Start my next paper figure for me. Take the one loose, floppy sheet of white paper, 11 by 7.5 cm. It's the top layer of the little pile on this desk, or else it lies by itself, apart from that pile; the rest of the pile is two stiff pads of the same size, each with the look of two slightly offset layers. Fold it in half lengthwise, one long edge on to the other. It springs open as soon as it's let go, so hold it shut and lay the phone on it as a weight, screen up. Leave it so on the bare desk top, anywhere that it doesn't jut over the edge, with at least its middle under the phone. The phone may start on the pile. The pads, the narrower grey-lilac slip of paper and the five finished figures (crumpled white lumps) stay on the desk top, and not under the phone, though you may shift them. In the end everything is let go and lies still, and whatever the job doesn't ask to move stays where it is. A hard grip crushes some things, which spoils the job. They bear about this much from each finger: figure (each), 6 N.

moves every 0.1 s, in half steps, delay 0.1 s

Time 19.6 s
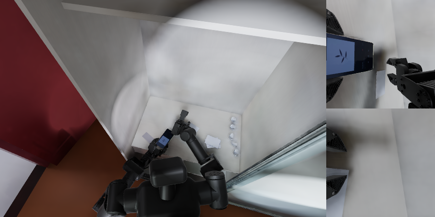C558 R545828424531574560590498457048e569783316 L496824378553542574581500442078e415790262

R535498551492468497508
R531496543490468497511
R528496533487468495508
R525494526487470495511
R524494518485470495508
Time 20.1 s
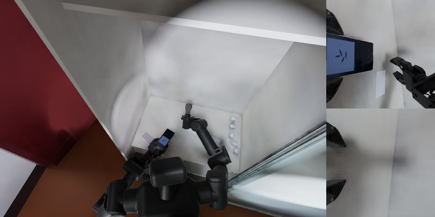C558 R551829433513580559599493487062e579772325 L496824378553542574581500442078e415790262

R521496510483468496511
R523494506485470495508
R522492498485470493511
R521494490483470494508
R519492486483470494511
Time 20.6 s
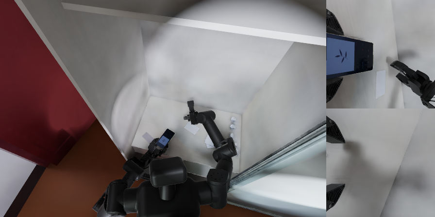C558 R554829432499588547598491518078e585760333 L496824378553542574581500442078e415790262

R520494482483470492508
R518494478481472492510
R517494474481472492507
R517494470483470492505
R518496464483470490500
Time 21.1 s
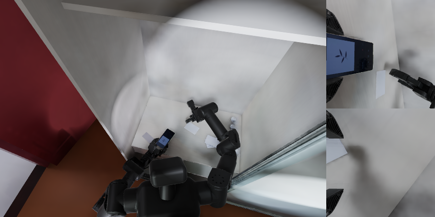C558 R557829424492595530589493546090e588748338 L496824378553542574581500442078e415790262

R516496460483470490500
R514496458481470490500e509448513
R516500456483472488500e507448513
R516498464487476487500
R511498475489482493500
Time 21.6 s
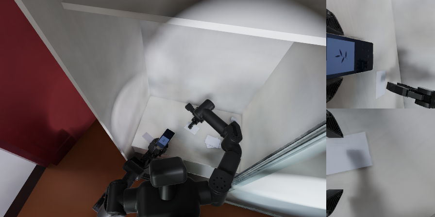C558 R559830412495599511573496568091e590738341 L496824378553542574581500442078e415790262

R508498481491486495500
R508498481493488495500
R504498483495488494500
R505500487495490494500
R503500488496492496500
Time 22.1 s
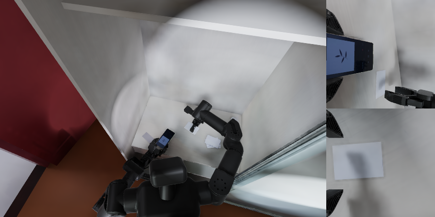C558 R561830407498600504565498576091e591734342 L496824378553542574581500442078e415790262

R499498494498494498500e497480506
R501498494498494498500e497478506
R510496495497492494500
R503498492496494496500
hold
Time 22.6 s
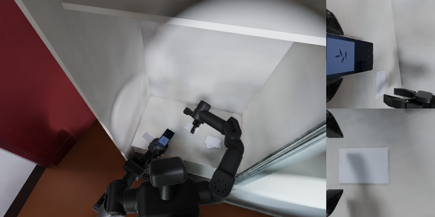C558 R561830404500600500561500579091e590731342 L496824378553542574581500442078e415790262

hold
hold
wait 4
R498520502
R498542504
R500544498
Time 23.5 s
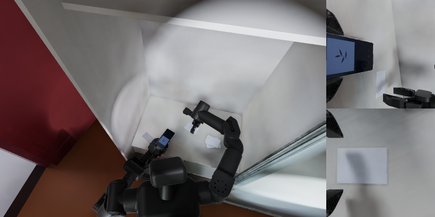C558 R560833406500600501561500580091e589732343 L496824378553542574581500442078e415790262

R502534496
R500520498500500500492
R500512498500500500492
R500502500500500500487
R500498500500500500490
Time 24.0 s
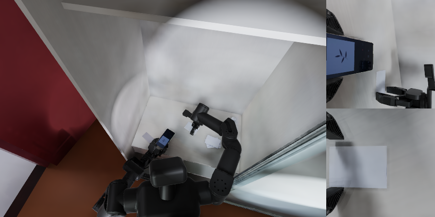C558 R560838405500600500561500579082e588735343 L496824378553542574581500442078e415790262

R500496500500500500490
R500494500500500500494
R502490498500500500493
R502486498500502500495
R500484500500502500492e500482504
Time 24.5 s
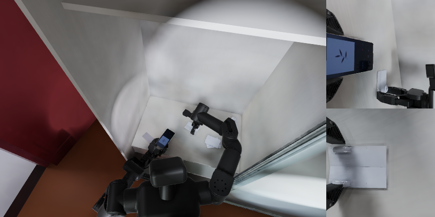C558 R561836405500600500561500579070e588733343 L496824378553542574581500442078e415790262

R498484500500500500494e500480504
R504482504500498498488
R500484500500500500490
R500484500500500500483
R500484498500500500487
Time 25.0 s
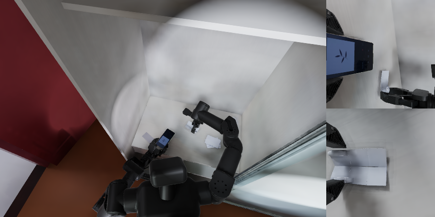C558 R560832405500600500561500579054e588730343 L496824378553542574581500442078e415790262

R500486498500500500482
R500490498500500500487
R500492498500500500483
R500494498500500500488
R500496496498502500485
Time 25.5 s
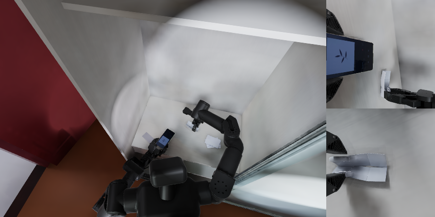C558 R560829406500600501560499580032e589728343 L496824378553542574581500442078e415790262

R500498496498502500489
R500500496500500500486e500486502
R500502496500500500490e500486502
R502502496498500500489
R501502494498500500492
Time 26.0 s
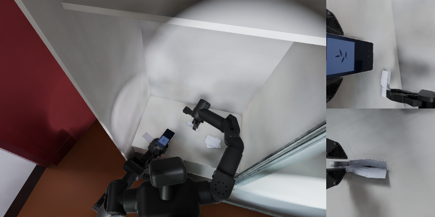C558 R560828406500600501561499579016e589726344 L496824378553542574581500442078e415790262

R501502494498500500492
R499504494498500500495
R499504494498500500491
R499504494498500500492
R499504494498500500492
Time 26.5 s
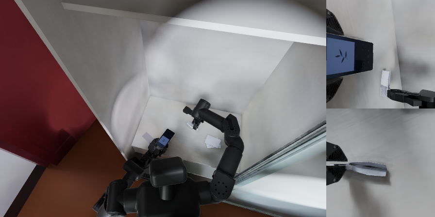C558 R561827406500600501561499579009e589726344 L496824378553542574581500442078e415790262

R499504494
R499504494
R500496496
R500488496
R502478496
R500470500
R500478504
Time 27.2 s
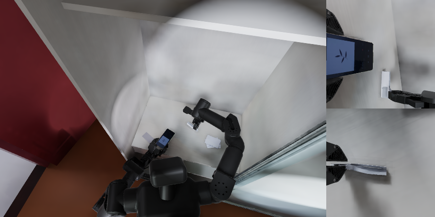C558 R561824405500600499561500579009e589725344 L496824378553542574581500442078e415790262

R498490504
R500496502
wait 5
R497492492498502504505
R492488481495502509500
R483478468486506516507
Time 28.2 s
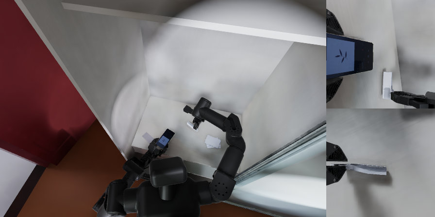C558 R560822403497600498562503579009e591723343 L496824378553542574581500442078e415790262

R471472457480510520500
R464472461480510522500
R456478464478510524500
R447484469476510525504
R441490474476510525500
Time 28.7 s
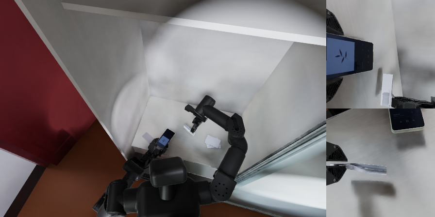C558 R549816392475594478564533569009e591722343 L496824378553542574581500442078e415790262

R435500476476510525490
R435504478476510525492
R433512479476510525492
R436518480476510525492
R438528480476510525492
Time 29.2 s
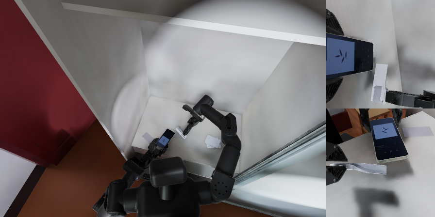C558 R532816386452579462559561553009e582728346 L496824378553542574581500442078e415790262

R440538482476512523492
R448550481476512523492 L498500504
R454560481478510522492 L497498508
R474554485485506514492 L506502517
R484544486491504509492 L514506523
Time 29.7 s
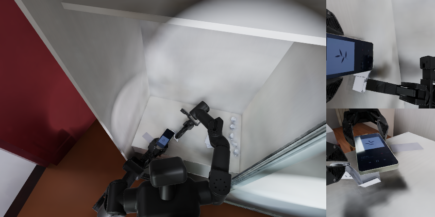C558 R519826382434560454548580535009e570740347 L496824380552542574582500442078e416791263

R493522495494504505492 L520516518
R502512496 L522520516
R506510497502500498516 L517518510
R506508497502498498516 L511520505
R510500501500498498513e496498500 L504518500
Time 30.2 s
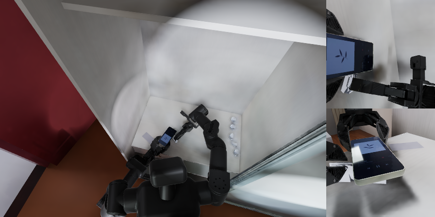C558 R518829382432557454547582533019e567744347 L501826384553540575582500442078e419792266

R509490505500500498505 L500518496
R522478514 L499518492
R532468517 L503520488
R532466515 L510524479
R525468509 L513528473
